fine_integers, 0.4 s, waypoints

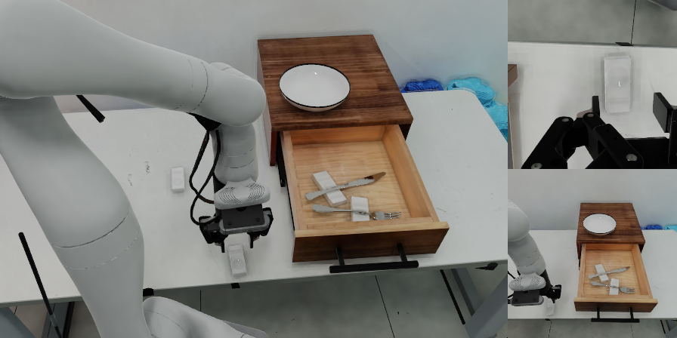R 279 132 78, -1 1 -100, -51 86 1, 55. Camera -179 -82 863, 63 24 -74, 36 -93 0
27880,13226,7823,8362,-30205,-157,5504

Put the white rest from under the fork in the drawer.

28232,13465,2012,8411,-30256,-81,5472
